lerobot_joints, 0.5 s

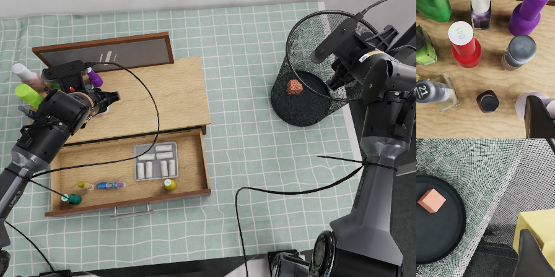R joints -21 92 -95 6 52 -64, 437 -426 319, 68 -20 -70, 44 -65 61, 35. L joints -31 105 -95 22 61 -49, 429 137 193, 49 9 -87, 20 -98 1, 17. Camera 124 -103 842, 28 -3 -96, -9 -100 1
{"right_j1.pos": -21.2, "right_j2.pos": 91.8, "right_j3.pos": -95.5, "right_j4.pos": 6.5, "right_j5.pos": 52.3, "right_j6.pos": -64.5, "right_grip.pos": 35, "left_j1.pos": -30.9, "left_j2.pos": 105.3, "left_j3.pos": -94.7, "left_j4.pos": 22.5, "left_j5.pos": 61.1, "left_j6.pos": -49.1, "left_grip.pos": 17}

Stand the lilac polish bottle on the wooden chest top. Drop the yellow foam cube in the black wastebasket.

{"right_j1.pos": -21.0, "right_j2.pos": 91.5, "right_j3.pos": -95.8, "right_j4.pos": 6.3, "right_j5.pos": 53.1, "right_j6.pos": -63.9, "right_grip.pos": 55, "left_j1.pos": -31.2, "left_j2.pos": 105.2, "left_j3.pos": -91.3, "left_j4.pos": 23.5, "left_j5.pos": 57.9, "left_j6.pos": -51.0, "left_grip.pos": 0}
